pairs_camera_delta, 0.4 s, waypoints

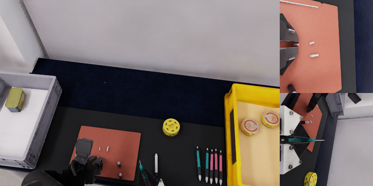R 11 290 903, -33 -63 70, 94 -29 19, 10. L -174 266 1004, 14 -10 98, 97 19 -12, 13. Camera 1001, 0 -55 -83

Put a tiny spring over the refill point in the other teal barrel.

R: position x=+0 y=+0 z=+0 rotation rx=+0.0 ry=+0.1 rz=-0.1 grip=-10 | L: position x=+0 y=+1 z=+0 rotation rx=-0.1 ry=+0.2 rz=+0.0 grip=-13
